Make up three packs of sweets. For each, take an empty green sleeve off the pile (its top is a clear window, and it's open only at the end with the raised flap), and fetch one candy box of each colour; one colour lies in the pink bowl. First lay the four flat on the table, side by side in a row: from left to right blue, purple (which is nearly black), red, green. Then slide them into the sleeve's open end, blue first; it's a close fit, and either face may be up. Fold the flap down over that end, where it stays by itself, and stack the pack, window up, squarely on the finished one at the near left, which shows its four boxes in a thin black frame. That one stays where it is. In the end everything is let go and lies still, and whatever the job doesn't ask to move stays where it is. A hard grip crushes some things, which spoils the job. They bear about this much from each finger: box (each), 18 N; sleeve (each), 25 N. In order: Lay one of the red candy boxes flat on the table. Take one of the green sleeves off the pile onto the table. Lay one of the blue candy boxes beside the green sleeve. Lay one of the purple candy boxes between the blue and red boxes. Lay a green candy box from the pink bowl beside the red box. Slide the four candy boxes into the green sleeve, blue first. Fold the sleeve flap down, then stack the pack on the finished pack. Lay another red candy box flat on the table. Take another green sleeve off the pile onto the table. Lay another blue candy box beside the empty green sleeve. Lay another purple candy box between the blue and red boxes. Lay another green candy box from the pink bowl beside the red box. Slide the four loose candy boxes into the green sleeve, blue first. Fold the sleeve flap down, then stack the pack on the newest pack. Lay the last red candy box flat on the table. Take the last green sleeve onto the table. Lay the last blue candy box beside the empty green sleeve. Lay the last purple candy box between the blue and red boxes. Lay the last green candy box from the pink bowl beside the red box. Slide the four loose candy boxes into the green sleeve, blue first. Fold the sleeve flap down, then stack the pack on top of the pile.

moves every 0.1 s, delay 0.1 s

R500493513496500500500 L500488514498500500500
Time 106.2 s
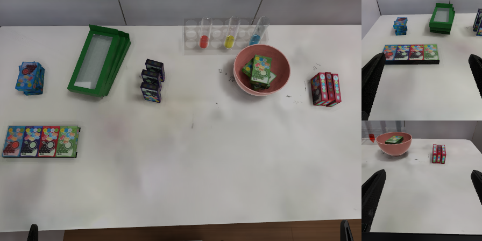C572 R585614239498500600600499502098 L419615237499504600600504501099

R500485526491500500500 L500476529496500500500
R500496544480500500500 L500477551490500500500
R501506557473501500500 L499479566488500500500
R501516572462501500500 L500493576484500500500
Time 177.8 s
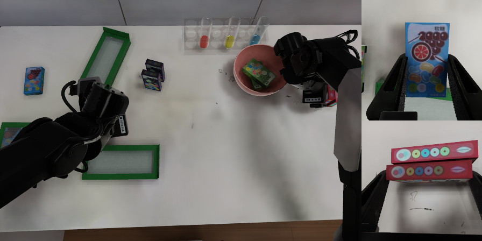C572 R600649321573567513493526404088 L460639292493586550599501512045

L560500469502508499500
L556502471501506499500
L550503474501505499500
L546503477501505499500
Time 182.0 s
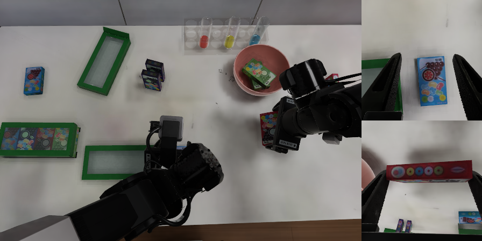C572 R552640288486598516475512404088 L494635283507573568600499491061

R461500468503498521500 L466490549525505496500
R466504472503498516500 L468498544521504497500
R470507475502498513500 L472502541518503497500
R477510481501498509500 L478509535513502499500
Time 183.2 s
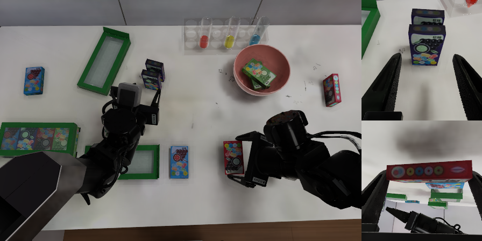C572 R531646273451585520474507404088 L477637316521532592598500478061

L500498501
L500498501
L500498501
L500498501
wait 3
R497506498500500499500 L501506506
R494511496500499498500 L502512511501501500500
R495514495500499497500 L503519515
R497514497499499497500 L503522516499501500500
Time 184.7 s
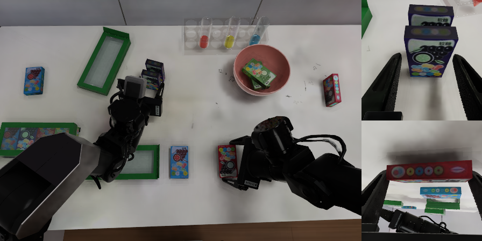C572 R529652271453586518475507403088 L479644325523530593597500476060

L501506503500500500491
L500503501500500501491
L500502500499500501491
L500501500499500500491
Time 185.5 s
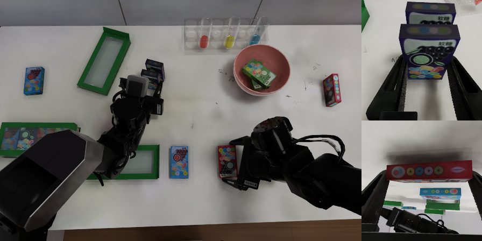C572 R529652271453586518475507403088 L479645326523530593597500476045

L499502499499500500506
R502502500500500500509 L498497497
R503503501 L498492495
R503504500 L499487491
R503505499 L500482488498500500500
R502504499500500499514 L506480479493498500500
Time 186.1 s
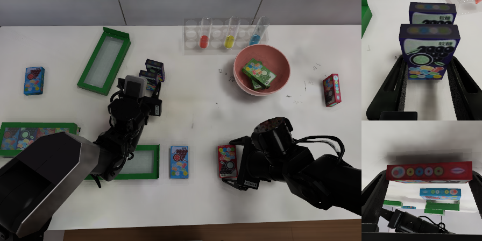C572 R529652271453586519475508403088 L478643324522532592597501476045

R502503499499500499511 L513480470490498501500
R499499499499500501506 L523480462486498501500
R500498499 L527482459482497501500
R500495499 L530484459481498502500
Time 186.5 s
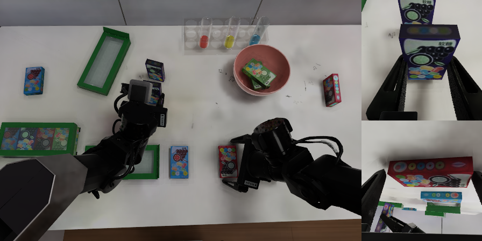C572 R529653272454586519475508404097 L482640312516550585598499482045

R500492500 L530485461481497502500
R499487500 L529489462479497502500
R498482502 L530491462479497502500
R498475504504496501500 L531494462478496502500
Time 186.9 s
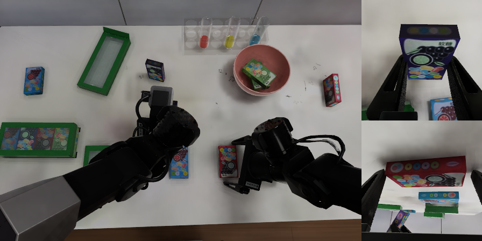C572 R530652270455588517475506403097 L492636296510574567599497490045

R499470505507492500500 L533501459476497503500
R503463513513483498495 L532504461479497503500
R507459521518476496495 L530504464482497503500
R511461530521473495491 L526508468485499502500
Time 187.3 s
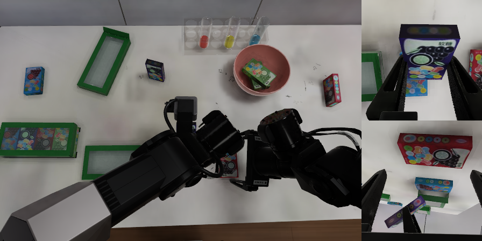C572 R531641274455587519501521402093 L505637279502593538600498498045

R513467533522470493491 L523510473488499501500
R514474533521470492491 L516512480492499501500
R514479533520471492491 L513513485494499501500
R515485532520470491491 L507512490496500501500
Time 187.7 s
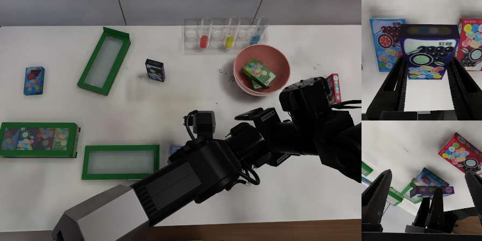C572 R535631284456586525543545422082 L511641271501597526600499500045

R515487532520470490491 L504511495
R515489532519471489491 L502505497
R515490532518470489491 L500502497
R515493533518470488491 L501499498
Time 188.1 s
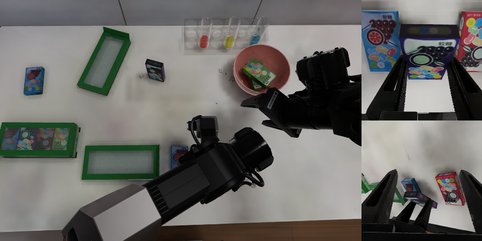C572 R541626296457585529579551467069 L512645270500597524600500500045

R515494533518471488493 L501499498
R515496534518470487500 L501499498
R516497535518470487500 L501499498
R517500538517471487500
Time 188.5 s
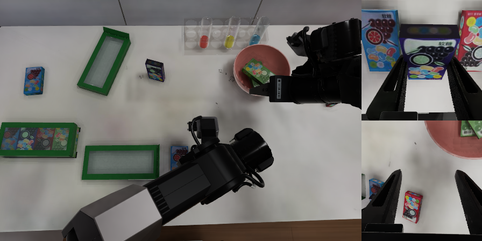C572 R547623310459585534590532529061 L512645269500597524600500500045

R518502539516471486500
R517507538513476488500
R515511535510481490500
R510517525506486493500
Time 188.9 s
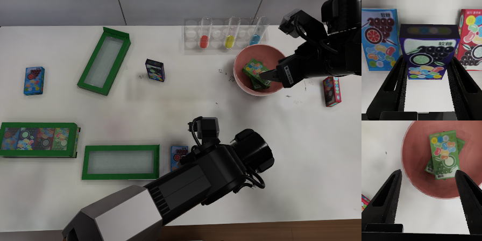C572 R552623323461584538578508562061 L513645269500597524600500500045

R505520518504491495500
R501517509502496498500
R499512505
R500505501
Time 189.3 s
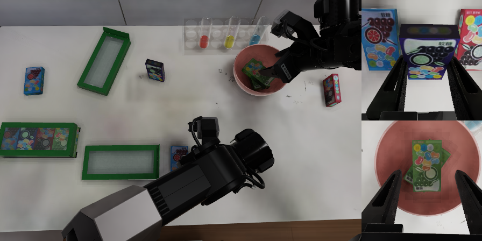C572 R554631329463585537570500571061 L513645269500597524600500500045

hold
R500496500
R500496500
R500496500
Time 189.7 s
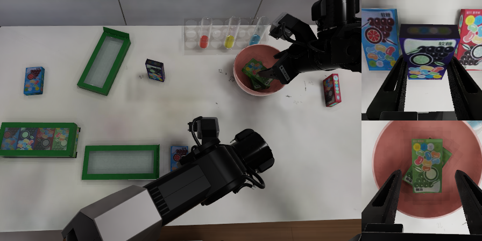C572 R554631329463585537570500571061 L513645269500597524600500500045

R500497501
R500498500
hold
R500498500
hold
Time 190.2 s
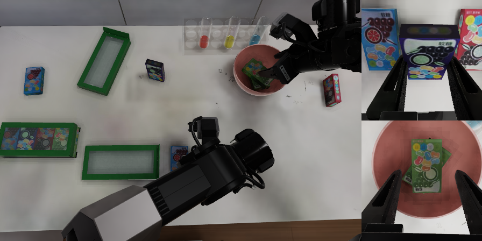C572 R554631329462585537570500571061 L513645269500597524600500500045

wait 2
R498508502 L502505499
R495516503 L503511498
R495524502499499500500 L502515500
R495527501 L499515502499499501500
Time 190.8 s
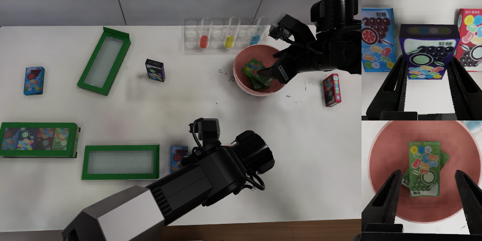C572 R553634330462584539570499571061 L514648269501597524600499500045

R497527500 L499514506
R497524498 L499515508
R498517498498499500495 L498516507
R498513498499499500495 L498515505
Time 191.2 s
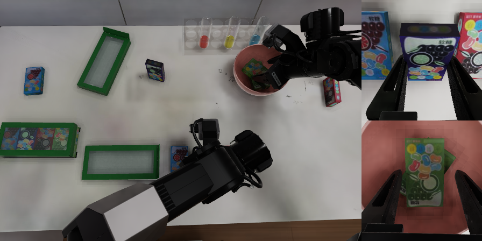C572 R553641331462584538570499571060 L514650270502597524600498501046

R498508500499500500491 L498513502
R499506499499500500491 L498511501
R499503499499500500491 L498510501
R499502499499500500492 L498510500
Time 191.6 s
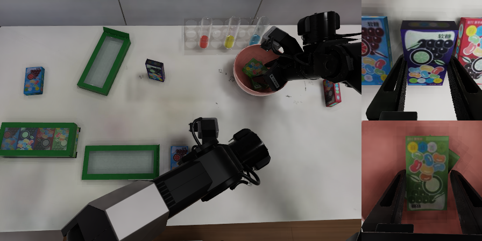C572 R553643331462584538570500572048 L514651271502597524600498501046

R499502499499500500495 L498509500
R499503499 L498509500
R499502499 L498508500
R499502499 L498507499
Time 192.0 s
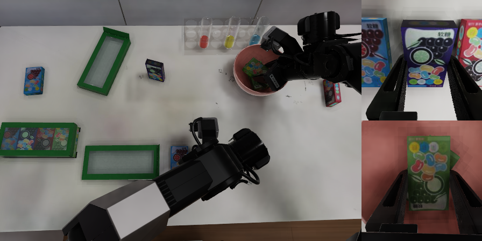C572 R553643331462584538570500572045 L514652271502597524600498501046

R499502499500500500506 L498505499
R499502499 L498504499
R499502499 L499503498
L499502498
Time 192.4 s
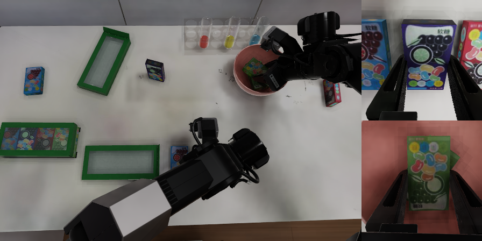C572 R553643331462584538570499571045 L514653271501597524600498501046

L499501499
hold
hold
hold
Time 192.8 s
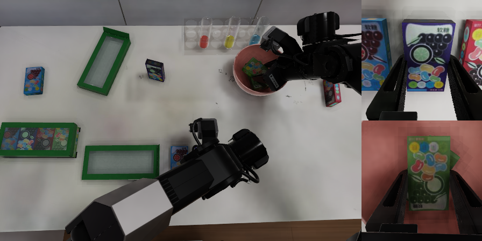C572 R553643331462584538570499572045 L514653271500597523600499501046

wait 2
L500500502495500499500
L500501504488501500500
L500500507492500500500
L501501508
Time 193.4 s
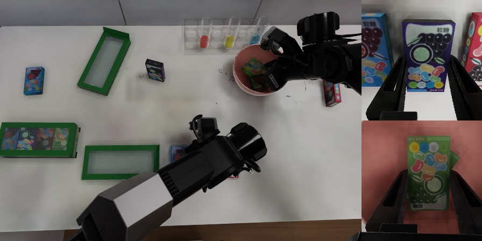C572 R553643331462584538570499572045 L513654270500599513600500499046

L501499504
L501499502
L501499502
L501499503
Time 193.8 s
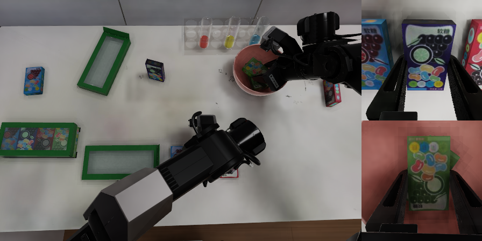C572 R553643331462584539570499572045 L513654271500599511600500500045

L501499502
L501500502
hold
hold
R500495500 L500499501501500499514
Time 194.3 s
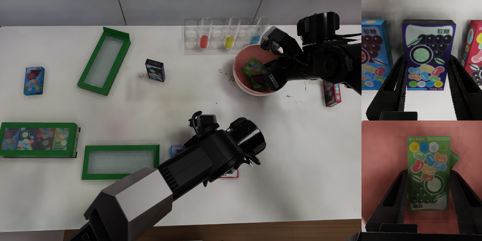C572 R553643331462584539570499572045 L513654271500599512600500500045

R500490500 L500499501501500499512
R500483500 L499498499500500500507
R501476502 L500497499
R501467505503501500500 L500495498
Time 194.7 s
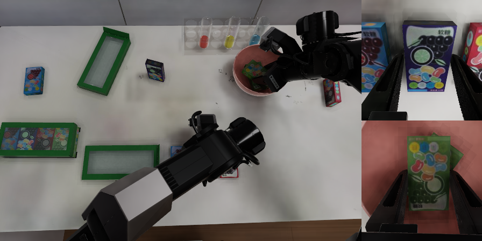C572 R552642329462586535569502572045 L513654272500599512600500500056

R501463505503502500500 L500493497
R500463491504505500500 L499489494
R499464477504509500500 L500486493
R495467455504514500500 L499479494503505497500
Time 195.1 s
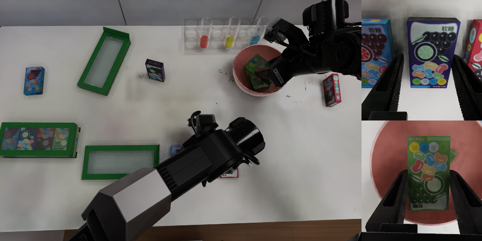C572 R552635326465587535574503568045 L512653271499599512600501500056

R493466445507518501500 L499474495505510495500
R491473433507521501500 L491471495507516492500
R490479430508523500500 L485473496509521490500
R488488433508521501500 L476476496511525489540
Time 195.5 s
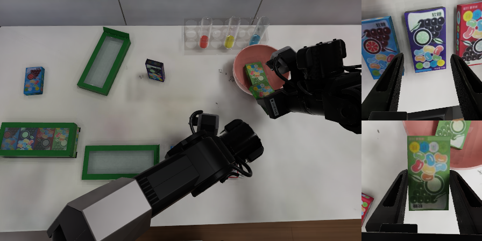C572 R551633305480588544591501541045 L512644270510598519598494481056

R487494439507519502500 L471478497512527487540
R488502449505515501500 L467483498512529486528
R487508456504511501500 L466485499513530486509
R489513466504509502500 L464489500514530485500
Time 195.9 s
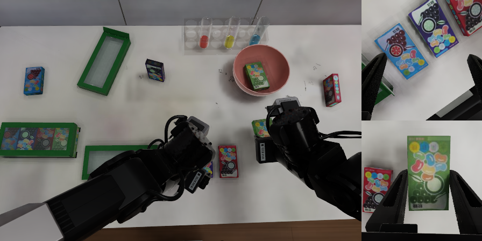C572 R549637280497586551600498508045 L501636269541588525573484434097

R490517474503506501500 L464492501514531485500
R492516484503504501500 L462495502513530486500
R493517491502503501500 L462497503513529486500
R495513497 L463501504511525488500
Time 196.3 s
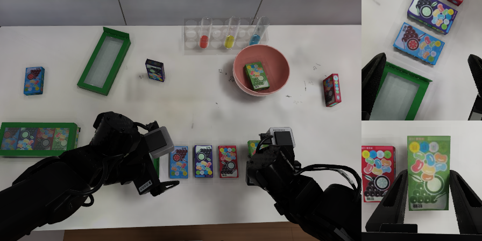C572 R547644272501585553600499501045 L490633269566574515534489407097

R496509500 L464505505510521489500
R498502503 L473510504506515493500
R499498503 L479517503502509496500
R498495504 L490515500500505498500
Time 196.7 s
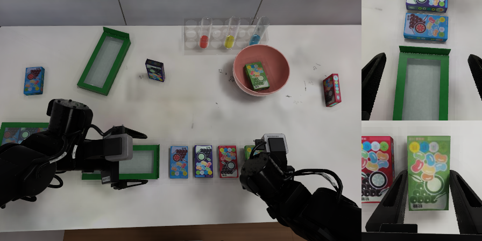C572 R546649271502585553600498500045 L478635270578562504504501400097

R498495505 L495514500
R498494505502501502500 L499507498
R498494505502501502500 L501503498
R499495503
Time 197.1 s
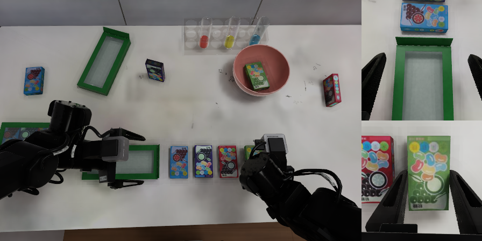C572 R546649271502585553600498500045 L477639271579562502502500400097

R499497503
R499497502
R499498501
hold
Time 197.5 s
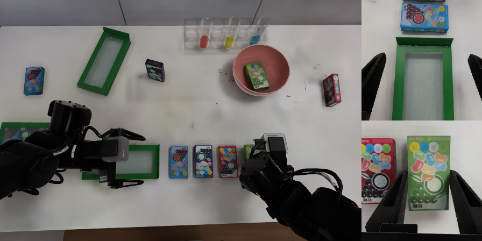C572 R545648271501585553600499500045 L477639271579562502502500400097

hold
hold
R500506501501500499500 L498508500
R499512502 L497516501
R500515499 L496523500
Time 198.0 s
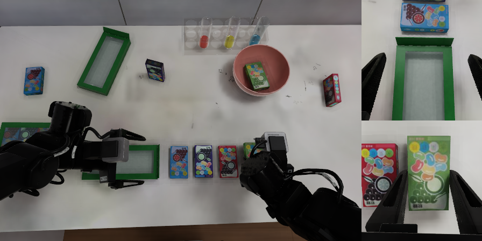C572 R545648273500583556600500499045 L476641271579561502502501400097

R502515497 L496525500
R502509498 L498523500
R501505499 L499520499
R501503499 L499514499
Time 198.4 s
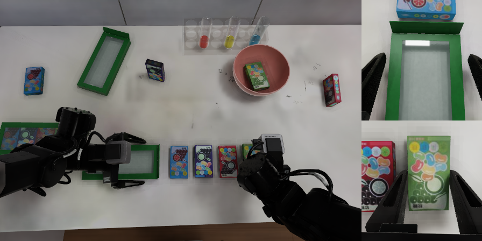C572 R545651272501583555600499499045 L476649271579561502502501400097

R501503499 L499510499
R500502499 L499505500
R501502499 L499502500
R501502499
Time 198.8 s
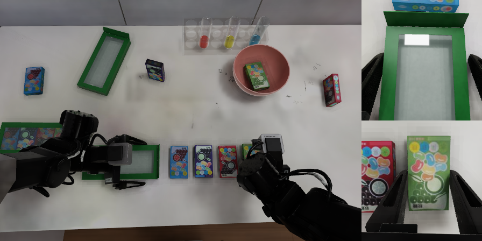C572 R545652272501583555600499499045 L476652270579561502502500400097

hold
hold
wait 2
R500501499501499499500 L500501501500501500495
R500502498 L500501501500501500495
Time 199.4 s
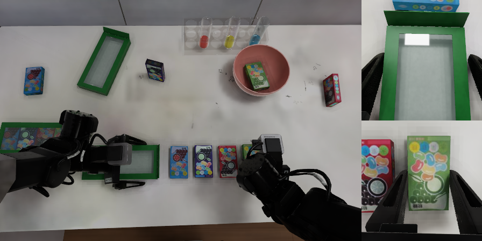C572 R545652272502583555600499499045 L475652270579561502502501400097

R499502498 L500501501500500500491
L500500501500500500491
L500500501500500500492
L500500501500500500495
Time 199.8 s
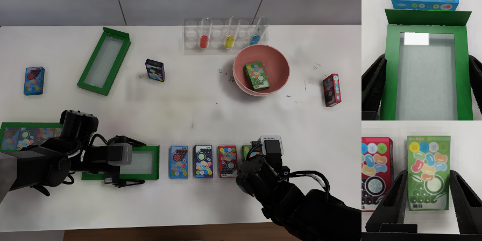C572 R545652272502583555600498500045 L475653270579561501501500400087

L500500501500500500495
L500500500500500500495
L500500500500500500506
hold
R500500500500500500514
R500499500500500500512
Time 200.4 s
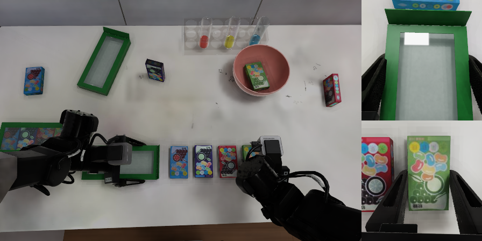C572 R545652272502583556600498500047 L475653271579561501501500400087

R500499500500500500507
R500498500
R500495500
R500492500
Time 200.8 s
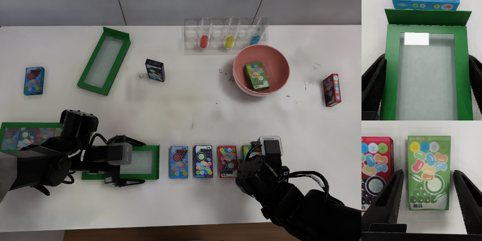C572 R546653271503583555600497500056 L475653271579561501501500400087

R499487501
R499483502
R502481502503490503500
R506481502504479505500
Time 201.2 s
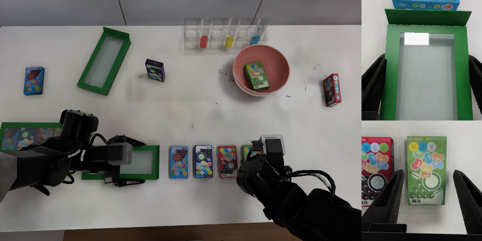C572 R545649271500584555600497505056 L475653271579561501501500400087

R515485503506471507500
R520490504508467509500
R524495504508468509500
R526498505507470508500
